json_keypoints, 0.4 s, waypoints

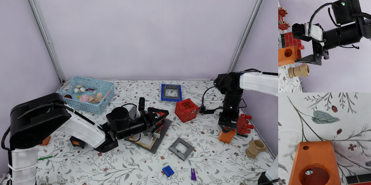R 299 -370 94, -3 -16 -99, 90 -44 5, 85. L 247 -70 191, 36 -93 3, -25 -6 97, 72. Camera -184 17 678, 77 1 -64, 1 -100 -1
{"right": {"points": [302.8, -350.5, 212.3, 252.5, -347.1, 91.5, 346.5, -392.7, 96.4]}, "left": {"points": [203.9, 41.9, 186.8, 235.1, -73.1, 235.1, 258.0, -67.3, 146.1]}}

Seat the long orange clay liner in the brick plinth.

{"right": {"points": [297.7, -358.9, 171.3, 245.3, -355.5, 51.3, 340.1, -401.3, 54.8]}, "left": {"points": [203.9, 41.9, 186.8, 234.9, -73.1, 235.6, 258.2, -67.3, 145.6]}}
